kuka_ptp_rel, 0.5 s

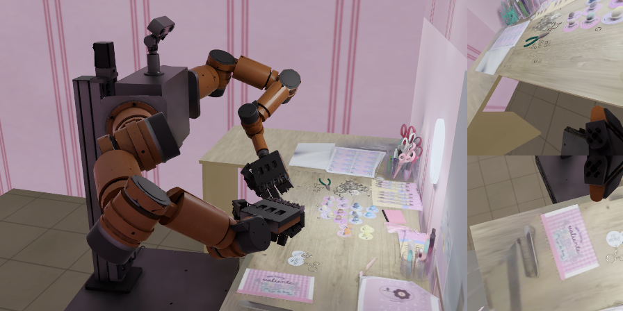R joints 112 -12 32 96 -138 -39 27, 470 -368 126, -17 15 -97, -89 -44 9, 51, tips -96 -74 149, -103 -125 153, -80 -143 150, -37 -90 43, -19 -109 34. L joints -156 -68 -148 -108 -148 -54 101, 452 135 17, 19 42 -89, 80 -59 -11, 50, tips -96 74 149, -106 123 137, -80 143 149, -37 91 42, -18 109 34. Torso joints 448. Base. Camera 583 -1640 856, -15 93 -34, 99 16 0

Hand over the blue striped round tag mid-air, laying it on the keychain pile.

R: GRIP(49.6)
L: PTP_REL {A1 0.26, A2 0.79, A3 0.31, A4 -0.96, A5 0.52, A6 -0.86, A7 -0.04}
L: GRIP(49.8)
